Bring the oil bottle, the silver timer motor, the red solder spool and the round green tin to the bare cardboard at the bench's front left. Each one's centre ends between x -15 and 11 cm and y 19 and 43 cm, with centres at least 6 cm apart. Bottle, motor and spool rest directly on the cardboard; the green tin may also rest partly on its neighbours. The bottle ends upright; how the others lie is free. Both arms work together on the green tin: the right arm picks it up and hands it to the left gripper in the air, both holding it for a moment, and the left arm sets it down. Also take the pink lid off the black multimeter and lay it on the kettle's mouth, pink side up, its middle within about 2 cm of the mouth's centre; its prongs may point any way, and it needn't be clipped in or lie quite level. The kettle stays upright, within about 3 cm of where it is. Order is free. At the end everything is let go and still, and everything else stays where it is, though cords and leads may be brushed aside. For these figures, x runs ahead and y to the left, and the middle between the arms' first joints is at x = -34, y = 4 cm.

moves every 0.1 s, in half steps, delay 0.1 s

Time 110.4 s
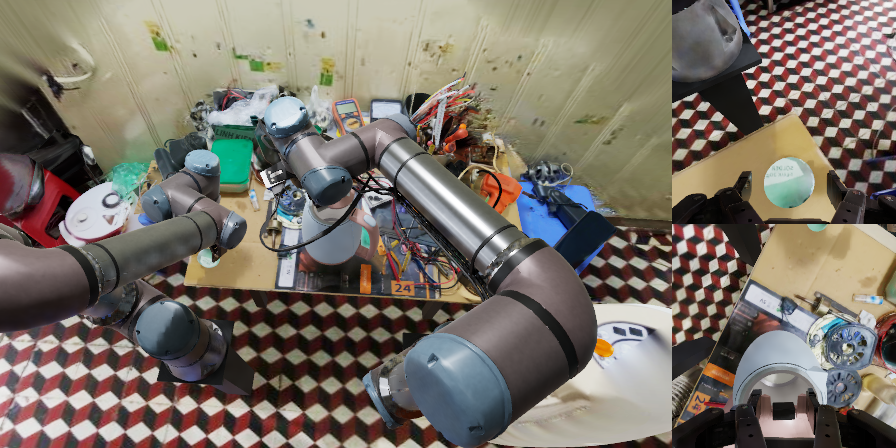C561 R493705378514598510459496591046 L413757365481594471417500556075

R501546502
R501536502
R501532502
R501530502
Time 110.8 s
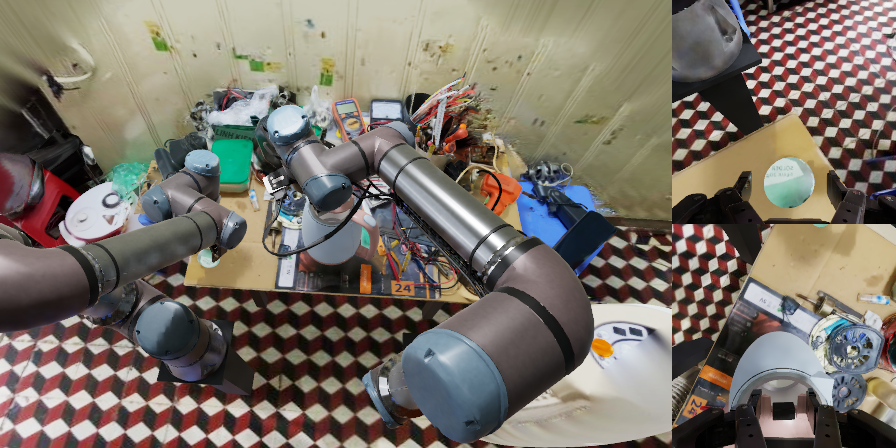C561 R493710378514598510459497591046 L413757365481594471417501556075

R498526501
R498524501
R498518501500500500517
R498514501500500500517
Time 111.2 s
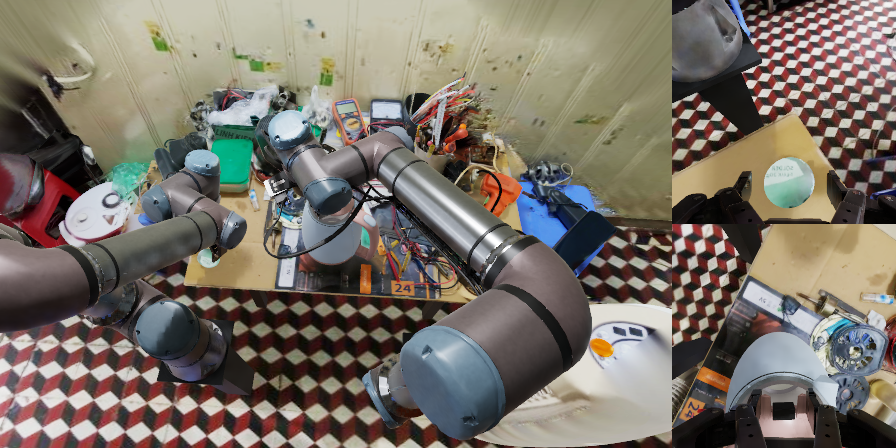C561 R493713378514598510459497591046 L413757365481594471417501556075

R498510501500500500517
R500506500500500500517
R500504500500500500517
hold
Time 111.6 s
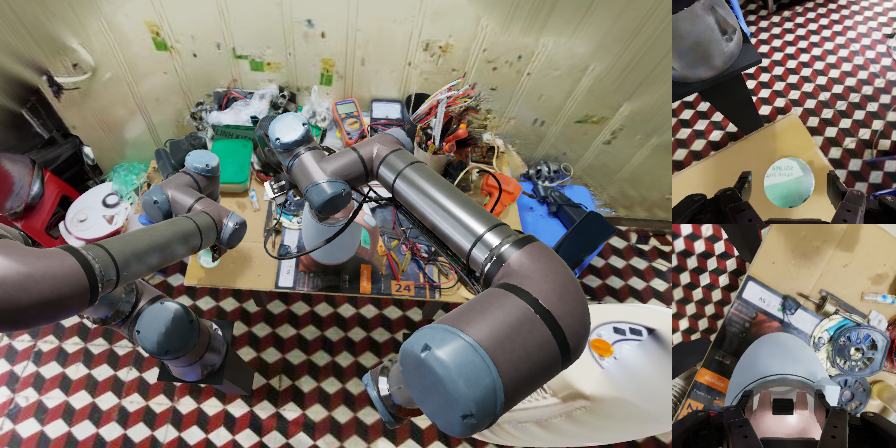C561 R493714378514598510459497591062 L413757365481594471417501556075

R500490500
R498478501
R498468501
R499456503
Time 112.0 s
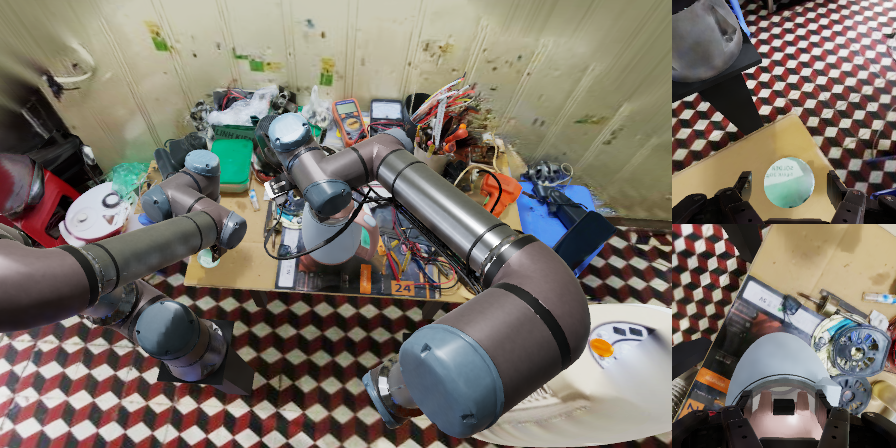C561 R493714378514598510459497591063 L413757365481594471417501556075

R499452503
R501450502
R500460500
R500470500
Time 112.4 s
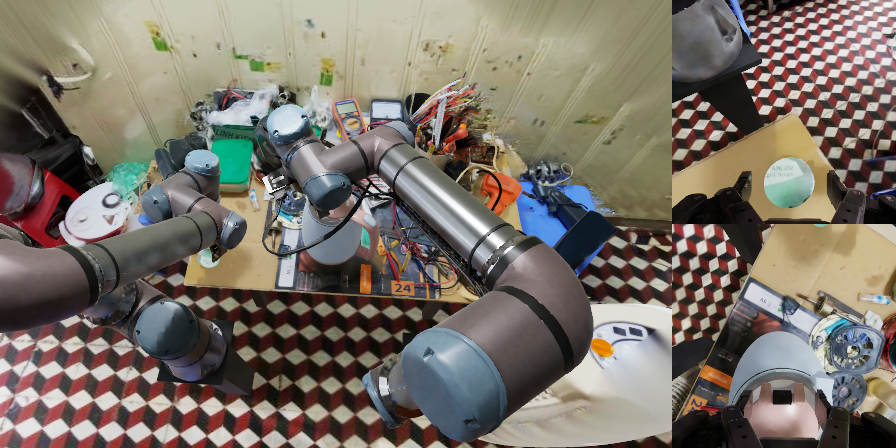C561 R493709378514598510459497591063 L413757365481594471417501556075

R500482500
R500488500
R501492502
R501494502
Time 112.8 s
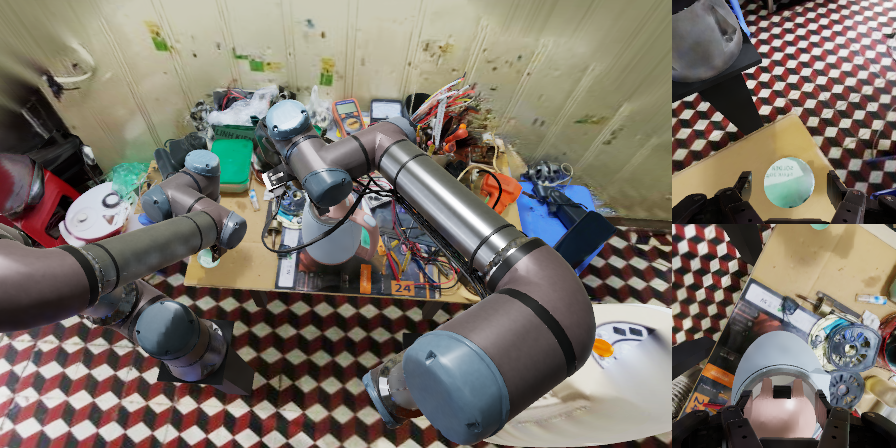C561 R493706378514598510459497591063 L413757365481594471417501556075

hold
hold
hold
hold
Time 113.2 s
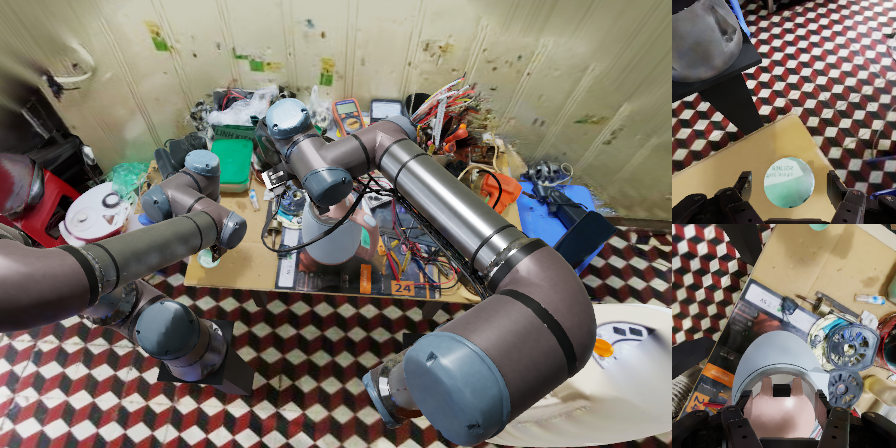C561 R493706378514598510459497591063 L413757365481594471417501556075

R505500504
R520496513497502502500
R545488526492502505500
R578478541487504510500
R609468554484504517500
R641458563483506522500
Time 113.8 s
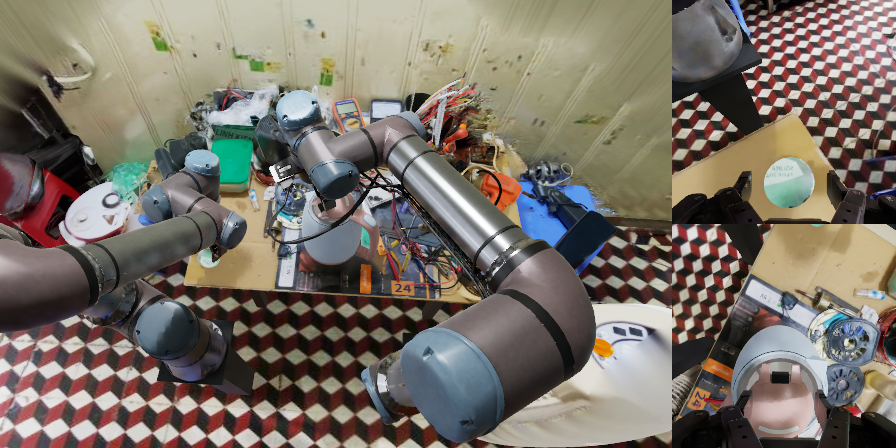C561 R498704381513599507460498592063 L413757365481594471417501556075

R666448566483508529500
R687438565486508535500
R702430560492508540500
R713422551499510543500
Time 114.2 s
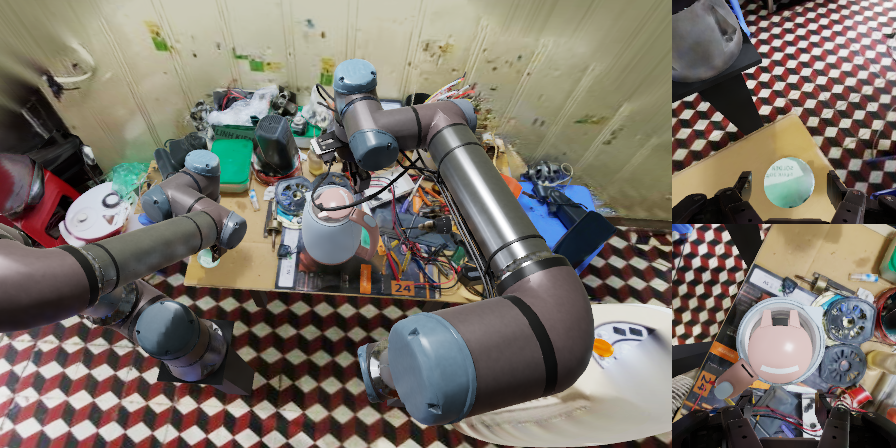C561 R517699389502600500463501593063 L413757365481594471417501556075

R718416541507510545500
R717412527514512545500
R711410517521512541500
R699410506528512537500
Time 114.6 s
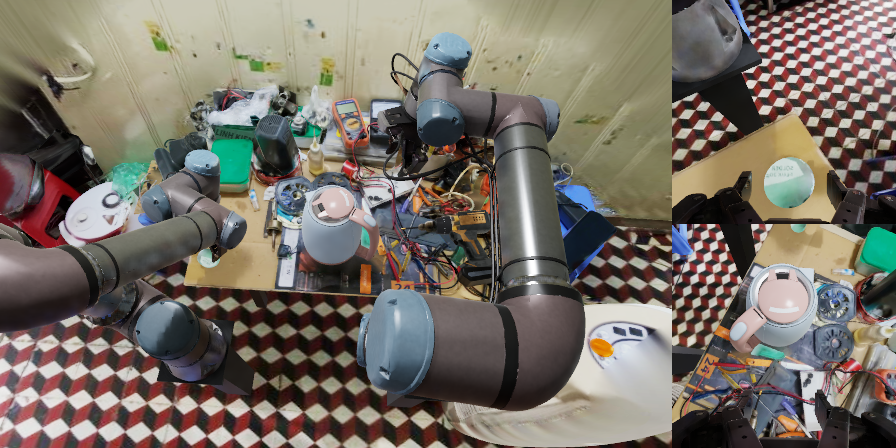C561 R543689395484599501467494594063 L413757365481594471417501556075

R683412499532512532500
R665418492533512527500
R642428489532512520500
R613440489527510514500
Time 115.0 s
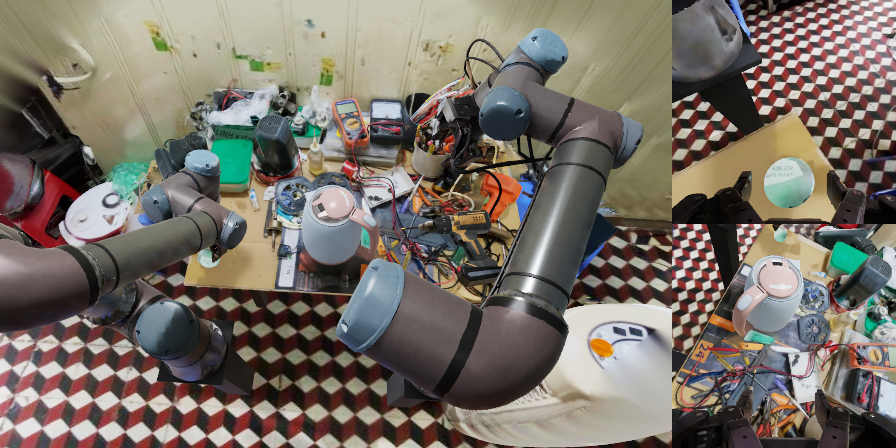C561 R566678395470594514474478594063 L413757365481594471417501556075

R582456489520508509500
R552472493513504506500
R528484496509502504500
R513492499
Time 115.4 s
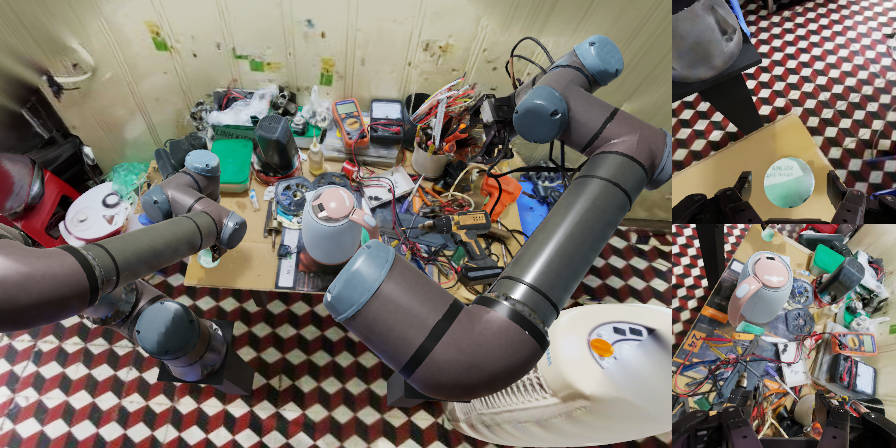C561 R577672394467591523478468592063 L413757365481594471417501556075

R506496499
hold
hold
hold
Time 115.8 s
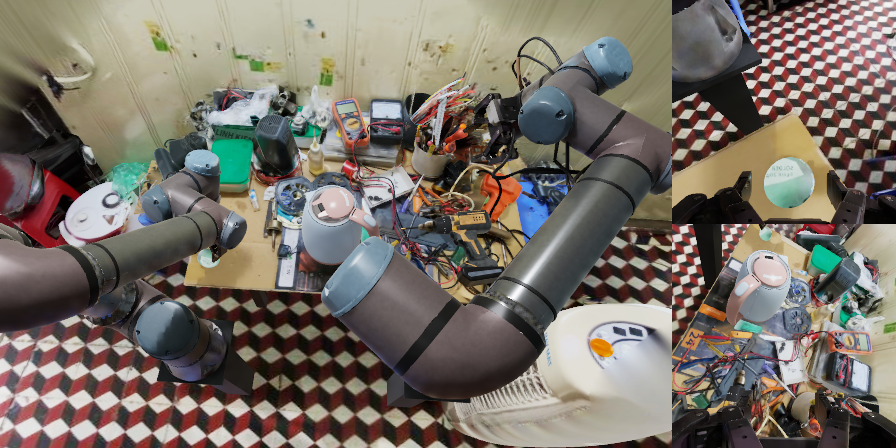C561 R579671394466591525479466592063 L413757365481594471417501556075

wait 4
L503496505503500501500
L512488523507496503500
L528474549516492507500
L547454579527486509500
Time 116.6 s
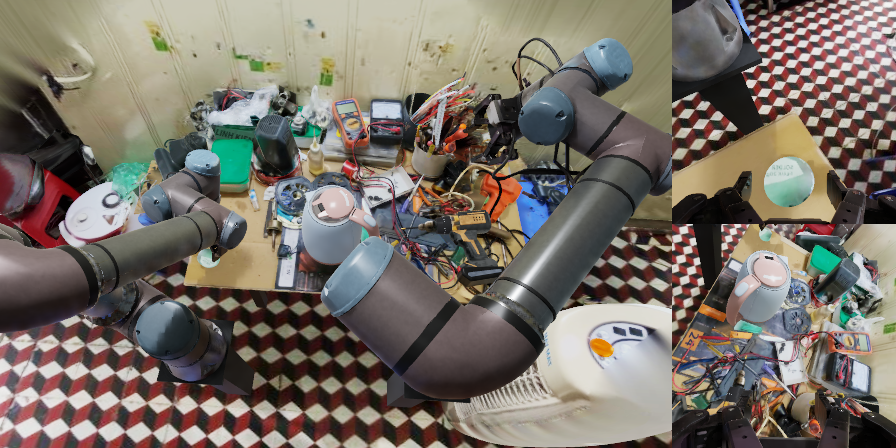C561 R578672393466590525479466592063 L413756366481594472417500555075

L571434607537480510500
L594412632547474511500
L618388648555468508500
L640366658561462504500
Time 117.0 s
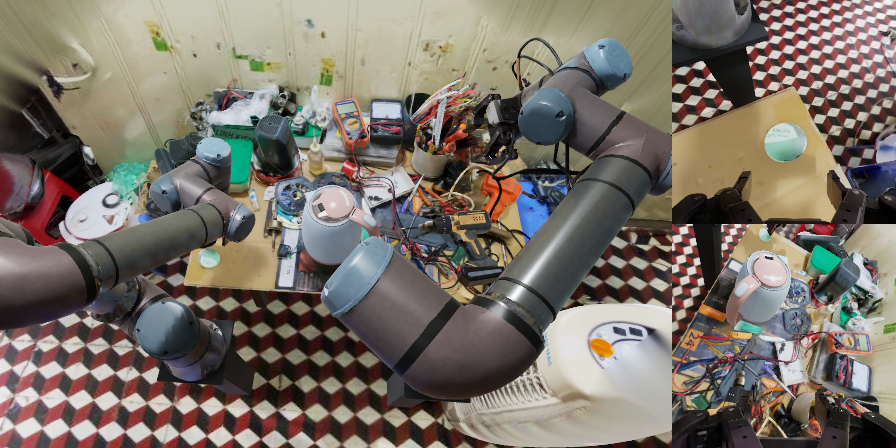C561 R578672393466591525479466592063 L421749377478596483413489548075

L658346659567456498500
L626376619553466495500
L636364613555464490500
L645352605554462485500
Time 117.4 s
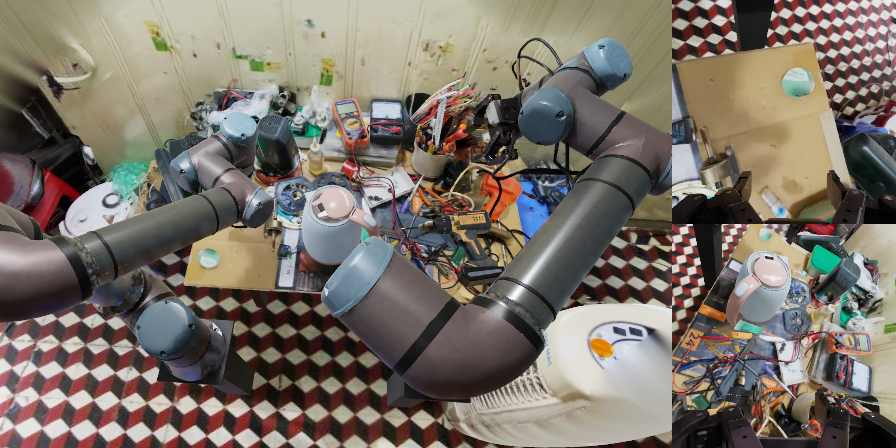C561 R578672393466591525479466592063 L437734395478598504407478529075

L662332602559458477500
L630364577547466480500
L634356567546464476500
L630354558542466474500
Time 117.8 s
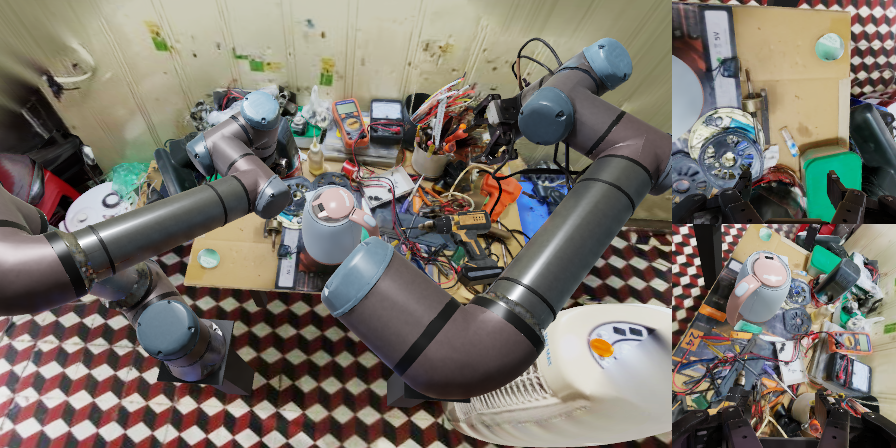C561 R578672393466591525479466592063 L454716407483596523402480510075

L632350550543466471500
L624354541539468471500
L606372531532472473500
L579402521524478478500
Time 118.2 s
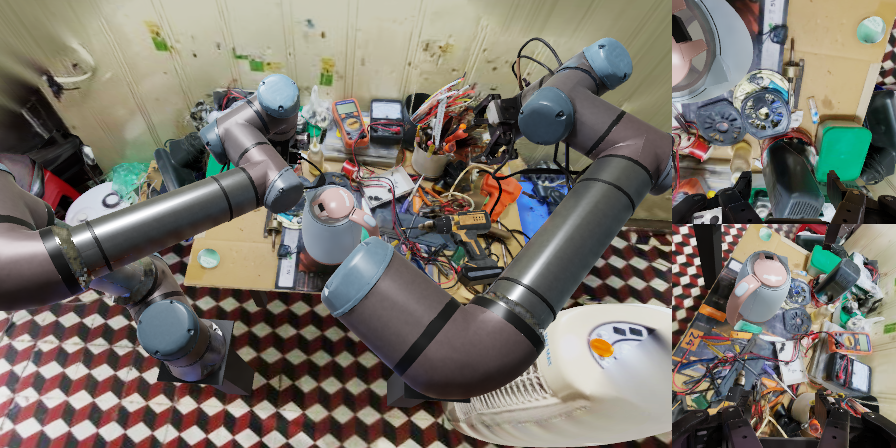C561 R578672394466591525479466592063 L470699413489592537401491494075

L552436512517486485500
L530462507510492489500
L517480504506496494500
L508488502
